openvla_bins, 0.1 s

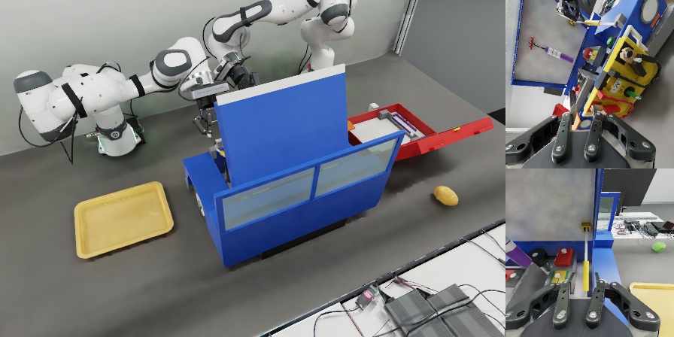R -109 -98 1176, 32 95 -1, -91 30 -29, 42. L 17 -277 1423, 52 81 -27, -52 54 66, 36. Camera 1077, 0 -70 -71

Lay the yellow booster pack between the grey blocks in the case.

128 128 128 128 128 128 127 123 133 133 126 142 123 106
